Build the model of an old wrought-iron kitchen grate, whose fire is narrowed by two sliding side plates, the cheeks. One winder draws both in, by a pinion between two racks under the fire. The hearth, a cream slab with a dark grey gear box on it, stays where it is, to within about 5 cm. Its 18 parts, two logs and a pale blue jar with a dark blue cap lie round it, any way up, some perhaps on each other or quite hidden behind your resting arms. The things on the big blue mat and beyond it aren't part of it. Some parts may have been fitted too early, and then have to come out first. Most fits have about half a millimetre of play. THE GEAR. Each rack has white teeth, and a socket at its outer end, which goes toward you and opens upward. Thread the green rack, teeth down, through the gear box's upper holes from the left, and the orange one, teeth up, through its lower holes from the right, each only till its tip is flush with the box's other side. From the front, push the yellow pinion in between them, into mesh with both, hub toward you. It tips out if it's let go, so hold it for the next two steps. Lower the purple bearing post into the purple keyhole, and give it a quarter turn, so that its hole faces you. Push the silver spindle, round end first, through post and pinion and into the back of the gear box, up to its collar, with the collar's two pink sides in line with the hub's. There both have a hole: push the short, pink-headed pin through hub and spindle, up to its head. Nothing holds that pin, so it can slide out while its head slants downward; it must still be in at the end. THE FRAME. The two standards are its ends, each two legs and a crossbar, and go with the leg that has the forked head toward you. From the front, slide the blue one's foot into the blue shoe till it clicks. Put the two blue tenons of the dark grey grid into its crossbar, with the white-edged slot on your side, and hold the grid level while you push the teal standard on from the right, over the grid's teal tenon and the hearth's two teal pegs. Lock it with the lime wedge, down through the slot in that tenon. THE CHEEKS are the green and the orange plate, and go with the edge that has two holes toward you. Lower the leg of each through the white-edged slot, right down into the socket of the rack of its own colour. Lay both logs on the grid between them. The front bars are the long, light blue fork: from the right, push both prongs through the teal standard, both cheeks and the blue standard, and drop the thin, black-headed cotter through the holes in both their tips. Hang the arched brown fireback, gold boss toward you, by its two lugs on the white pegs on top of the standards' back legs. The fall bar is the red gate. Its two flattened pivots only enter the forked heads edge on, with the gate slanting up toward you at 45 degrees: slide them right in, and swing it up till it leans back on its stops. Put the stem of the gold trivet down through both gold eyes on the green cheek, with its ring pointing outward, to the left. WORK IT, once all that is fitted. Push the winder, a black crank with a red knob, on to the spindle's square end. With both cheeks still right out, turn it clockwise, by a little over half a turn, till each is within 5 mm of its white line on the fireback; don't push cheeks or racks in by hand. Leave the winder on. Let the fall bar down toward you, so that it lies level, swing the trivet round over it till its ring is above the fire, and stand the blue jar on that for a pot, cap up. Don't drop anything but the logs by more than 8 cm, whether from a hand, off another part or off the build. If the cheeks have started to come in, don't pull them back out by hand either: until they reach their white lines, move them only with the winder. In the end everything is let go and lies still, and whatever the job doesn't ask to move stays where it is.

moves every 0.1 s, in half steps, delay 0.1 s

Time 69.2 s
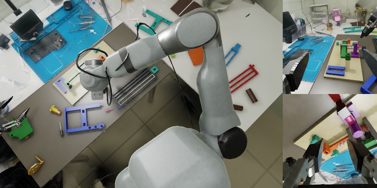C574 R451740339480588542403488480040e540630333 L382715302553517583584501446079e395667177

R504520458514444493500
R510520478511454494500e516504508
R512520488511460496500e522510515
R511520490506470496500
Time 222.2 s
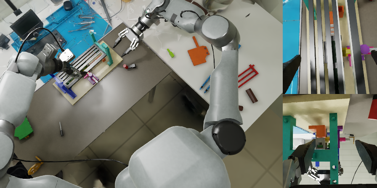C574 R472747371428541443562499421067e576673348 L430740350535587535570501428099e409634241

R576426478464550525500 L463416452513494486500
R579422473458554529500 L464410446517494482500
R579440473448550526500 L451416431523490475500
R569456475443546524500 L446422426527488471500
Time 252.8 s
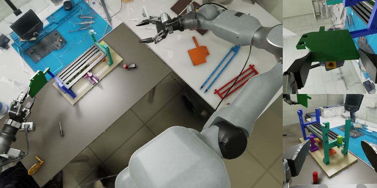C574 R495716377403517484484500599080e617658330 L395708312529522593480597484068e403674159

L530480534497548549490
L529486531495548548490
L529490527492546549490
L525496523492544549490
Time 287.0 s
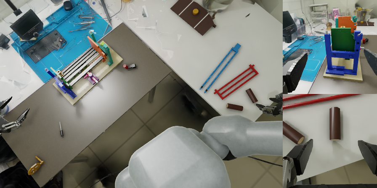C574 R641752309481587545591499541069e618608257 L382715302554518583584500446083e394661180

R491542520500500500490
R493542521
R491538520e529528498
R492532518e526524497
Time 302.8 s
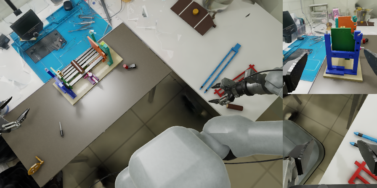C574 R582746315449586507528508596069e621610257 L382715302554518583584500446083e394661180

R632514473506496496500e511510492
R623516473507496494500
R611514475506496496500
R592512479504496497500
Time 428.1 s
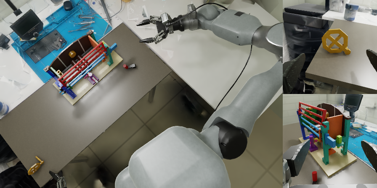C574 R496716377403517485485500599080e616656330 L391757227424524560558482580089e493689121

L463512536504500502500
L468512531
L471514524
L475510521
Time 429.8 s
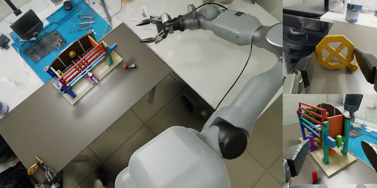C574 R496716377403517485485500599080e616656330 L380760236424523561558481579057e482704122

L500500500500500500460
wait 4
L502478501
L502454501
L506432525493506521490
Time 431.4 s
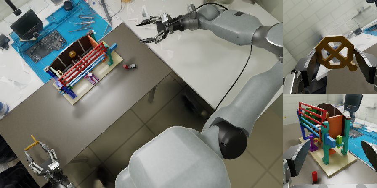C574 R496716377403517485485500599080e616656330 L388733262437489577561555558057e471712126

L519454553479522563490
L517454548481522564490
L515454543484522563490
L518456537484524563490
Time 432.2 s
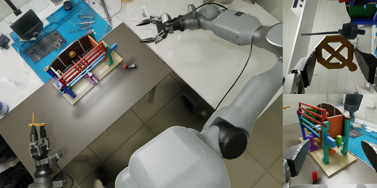C574 R496716377403517485485500599080e616656330 L400716281490476597497597524057e446710131

L520456523488528563490
L521458521488528563490e421436518
L519456520488528563490e421426523
L524464520486530564490
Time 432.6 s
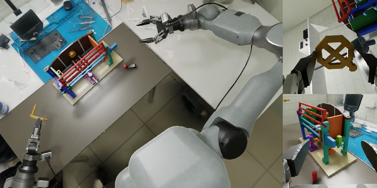C574 R496716377403517485485500599080e616656330 L405708285520487597458588520057e432701135

L523462517488530563490
L520458518489530561490
L519458520491530562490e437436541
L518458522491532562490e435430549
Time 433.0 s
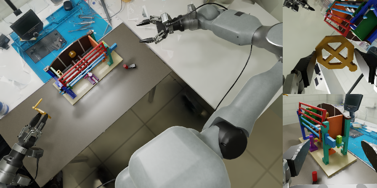C574 R496716377403517485485500599080e616656330 L411702289543512590428564526057e419691142

L520468523488534558490
L517468525490534559490
L515468529491536562490
L515468534492538560490
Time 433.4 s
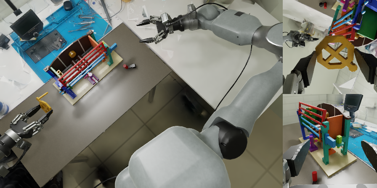C574 R496716377403517485485500599080e616656330 L415698293552542574415531543057e406678154

L512472536491538558490
L508478539490542555490
L505482542488544554490
L496494547487544551490
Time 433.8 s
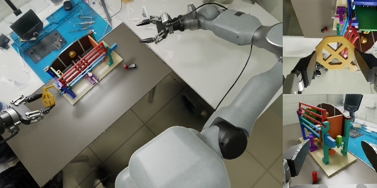C574 R496716377403517485485500599080e616656330 L417695300548569554425501567057e397663174

L492502551486546549490
L482518558482548543490
L477526564480548537490
L471534562480540528490
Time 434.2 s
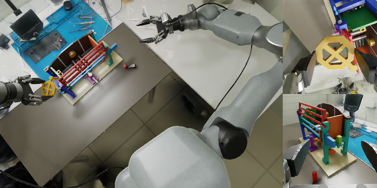C574 R496716377403517485485500599080e616656330 L416697310536589529457488589057e396645200

L472532555482536525490e547424621
L471528548485532524490
L468524545486528525490
L474520537489522519490
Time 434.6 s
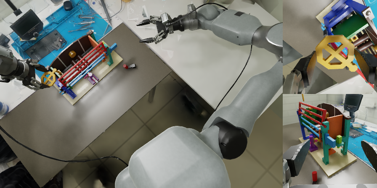C574 R496716377403517485485500599080e616656330 L411703321524597509486494599057e405631224

L478516527491518515490e556462570
L483510523492514512490e547472555
L480510519492512512490
L489506510497506505490
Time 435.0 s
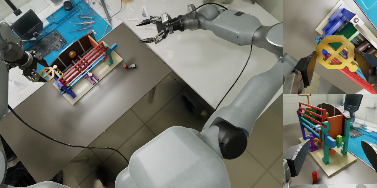C574 R496716377403517485485500599080e616656330 L408706327515599500500500600057e414625238

L496504503
hold
hold
hold
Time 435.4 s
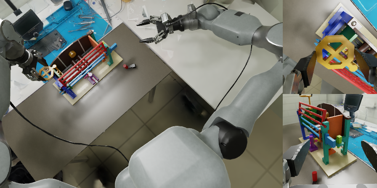C574 R496716377403517485485500599080e616656330 L407707328513599499501501600057e415624239

L497504496503498499490
L494506493507496499490
L493506490506496501490
L499502493e512480493
L504500497e516482503
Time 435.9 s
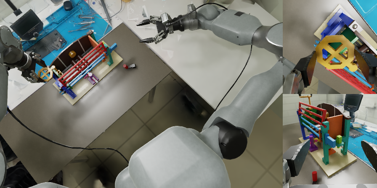C574 R496716377403517485485500599080e616656330 L406708327514599503499497600057e414623236

hold
hold
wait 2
L502504501498502499490
L504506502496504498490
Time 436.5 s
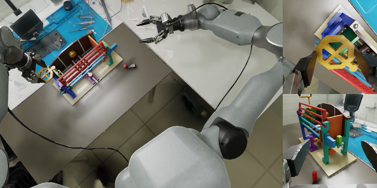C574 R496716377403517485485500599080e616656330 L406708326513599503499497600057e416622236

L501508503
L500506504e520484509
L499506502e523480507
L493504497
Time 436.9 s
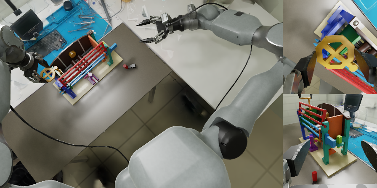C574 R496716377403517485485500599080e616656330 L407710327515599501501499600057e418621239

L495506497
L498508499
L498512499e514490504
L499516497e515488505
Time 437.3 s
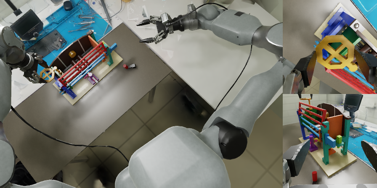C574 R496716377403517485485500599080e616656330 L407711327514599501501498600057e419620239

L497510496
L498508499
L498512504
L499512502
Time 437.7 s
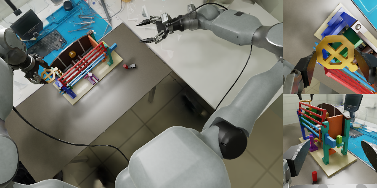C574 R496716377403517485485500599080e616656330 L407713327514599501501499600057e421619240

L498514499
L498514499e511492505
L498512499e513492506
L497508496
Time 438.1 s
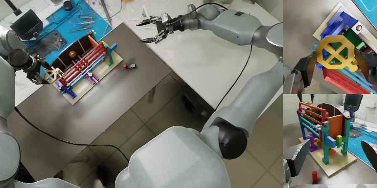C574 R496716377403517485485500599080e616656330 L407716327514599501501499600057e421619241

L498506499
L498506499
L498506499
L498512499
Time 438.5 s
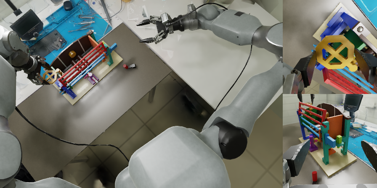C574 R496716377403517485485500599080e616656330 L407717327514599501501499600057e422619242

L498516499
L496514498
L500500500
hold
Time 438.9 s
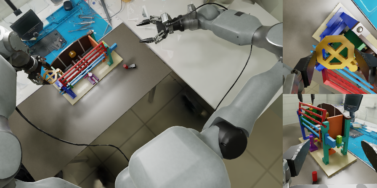C574 R496716377403517485485500599080e616656330 L407717328514599502501498600057e422619242

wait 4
L500498500
hold
L498498499499498502490
L500498500
L503496499498496504490
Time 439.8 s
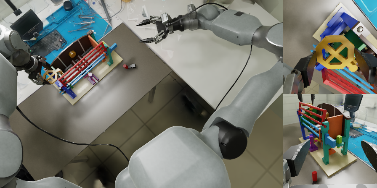C574 R496716377403517485485500599080e616656330 L407717328514599501500499600057e422619242

hold
L502498501499496502490
L500496500
L500496500500498504490
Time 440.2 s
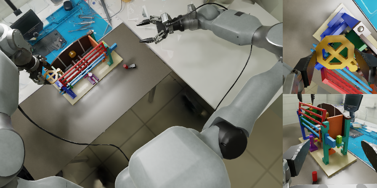C574 R496716377403517485485500599080e616656330 L408717328512599500497500600057e423618243

L498496499
L500496500
L498496499
hold
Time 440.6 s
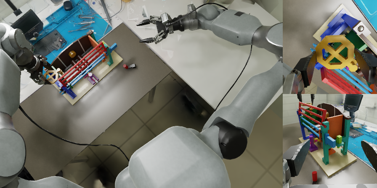C574 R496716377403517485485500599080e616656330 L408717328511599500496500600057e424618243

hold
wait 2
L498506499
L498512499
L498514499
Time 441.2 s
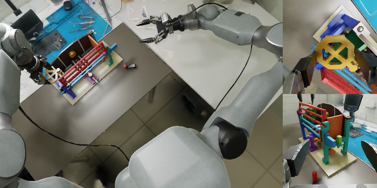C574 R496716377403517485485500599080e616656330 L408717328510599501497500600057e424618243

L498512499
L499508497
L499506497
L498506499
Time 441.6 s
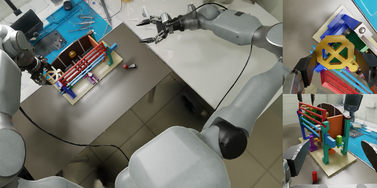C574 R496716377403517485485500599080e616656330 L407719328510599500497500600057e424618243

L500504500
hold
hold
hold
L500502500501500498524
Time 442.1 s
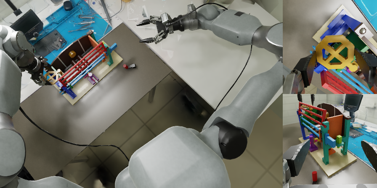C574 R496716377403517485485500599080e616656330 L407719328510599500497500600057e423618243

L500502500501500498524
L500502500500500500520
L502500501500500500506
hold
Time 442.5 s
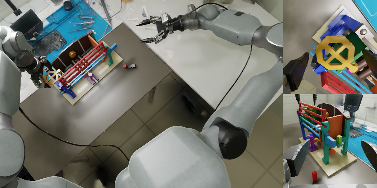C574 R496716377403517485485500599080e616656330 L407720327511599501496500600079e423618243

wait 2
L500490500
L500482500
L496470503
L496460505
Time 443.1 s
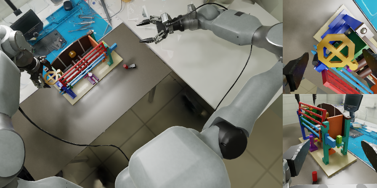C574 R496716377403517485485500599080e616656330 L407718327511599500496500600080e423618243

L496456505
L496456505
L496472505
L497488505
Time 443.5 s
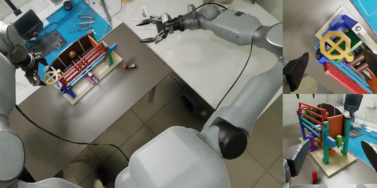C574 R496716377403517485485500599080e616656330 L406711327511599500496500600080e424617242

hold
hold
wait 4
R504524491502500492490 L499500497504490495500
R508546482503500484490 L499502493511480490500
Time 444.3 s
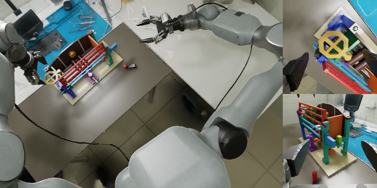C574 R496717377403519485485499599079e616656330 L406710328511599501495499600080e424616240

R512570470504498478493 L489502486517466482500
R513586462503496475500 L484504482519456478500
R515598458504496473500 L479506479523448473500
R515600458505498471500 L482506476527442471500
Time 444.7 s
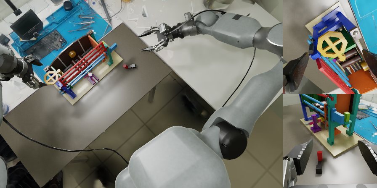C574 R498732372408535485483499599071e616654330 L404710327522595520468488594080e417617228

R513588462504498473500 L480508471522438466500
R512576464504496478500e489492506 L487508472516438461500
R510560474503498484500e490496507 L487508476510438460500
R508550477500500487500 L489508477506440459500
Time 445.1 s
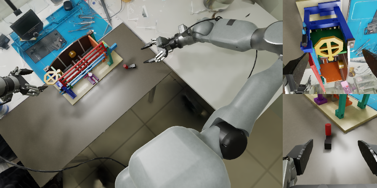C574 R501749365415551485482498598071e613652331 L400710323530583547426490566080e409622207

R507538481501498489500 L492510479501442454500
R505528485502498492500 L494512480498442453500
R502516490 L493512481496442452500
R501508494 L497510483496444452500
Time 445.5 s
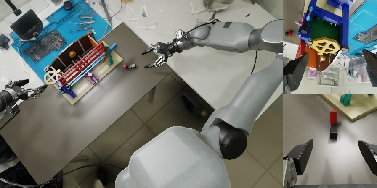C574 R502756363419557486481498598071e611651332 L399711320532572562406519527080e404630193

R501504498 L495512482492446450500
L498510481491448447500e504508467
L495510482491448449500e510494474
L494516480488450450500
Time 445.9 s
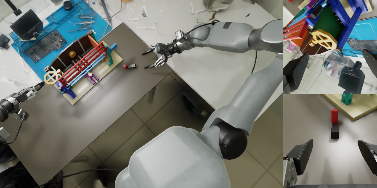C574 R502756362419557485481498598071e611651332 L398712318530562572417555488080e403635184

L499516479490452447500
L499516479488452446500
L496516480486452445500e510492483
L495514482488452446500
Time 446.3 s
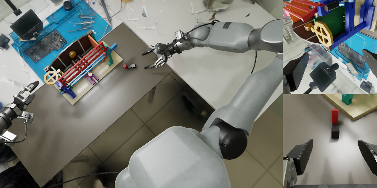C574 R502756362419557485481498598071e611651332 L397713315526556579457580458080e405634180

L494514480487456443500
L495514478485458442500
L490514478486462440500e493540464
L490514478486464440500e483564450
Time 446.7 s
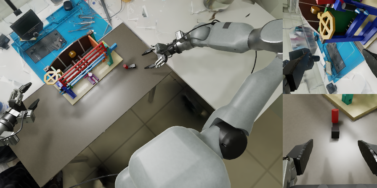C574 R502756362419557485481499598071e611651332 L395715312523553582510582444080e407633178

L483504483491466434500
L482498483489472433500
L472510476490480431500e478570481
L467510476492486432500e471588486
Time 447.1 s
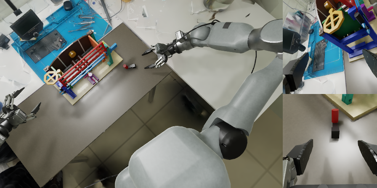C574 R502756362419557485481499598071e611651332 L393715309530547583559559445080e404642173

L461504480497494435500
L464500483500500443500
L462512482500500453500e476540533
L468514483499500460500e478540527
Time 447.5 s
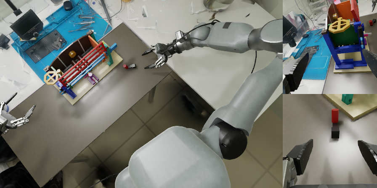C574 R502756362419557485481499598071e611651332 L387714305546531583581524446080e398653175

L475508486499500469500
L483510490498500477500
L487504494500500482500
L490504493499502484500
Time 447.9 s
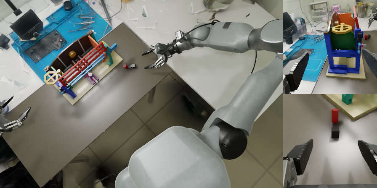C574 R502756362419557485481499598071e611651332 L383715302552520583584505446080e395659180

L495504496499502493500
L498504499e499512493
Le501512489
hold
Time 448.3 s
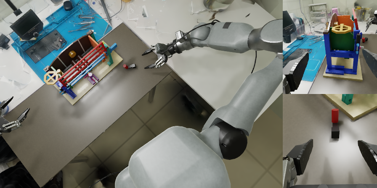C574 R502756362419557485481499598071e611651332 L382715302554518582583501445080e394660181

hold
hold
hold
hold
R485512500500500500478
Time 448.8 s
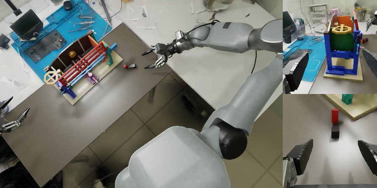C574 R502756362419557485481499598071e610651332 L382715302554518582584501445080e394661181

R469522496500500500478
R459524494499500502485
R459526494498502504500
R463524494
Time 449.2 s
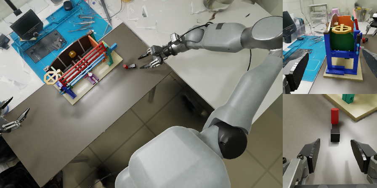C574 R497761361419557486482499598050e605652336 L382715302554518582584501445080e394661181

R466522493
R469514496
R475510497
R482506500
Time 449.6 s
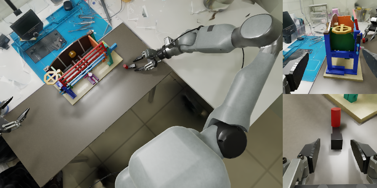C574 R491766360419557486482499598050e599654340 L382715302554518582584501445080e394661181

R487504500
R492500503
R495496502
R496496503
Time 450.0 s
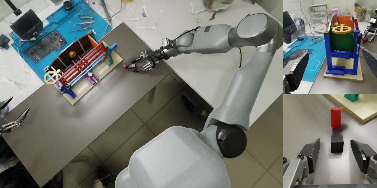C574 R489767360419557486482499598050e597655341 L382715302554518582584501445080e394661181

R495496502
R495496502
R496494503
R499496502
hold
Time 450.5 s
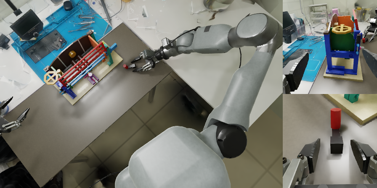C574 R489767360419556486482499598050e597655341 L382715302554518582584501445080e394661181

hold
R499498502500500500460
R499498502500500500460
R500500500500500500462
R500500500500500500481
